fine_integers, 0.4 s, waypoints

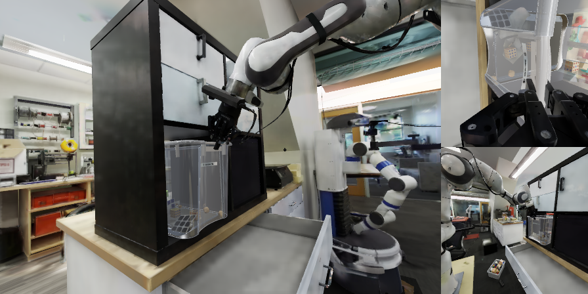R 742 20 320, 53 2 -85, 85 1 53, 16. Camera 376 518 284, 57 -82 4, -82 -57 -6
74208,1981,31950,18965,19219,5610,1635

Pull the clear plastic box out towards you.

74336,2100,31860,18927,19370,5507,0
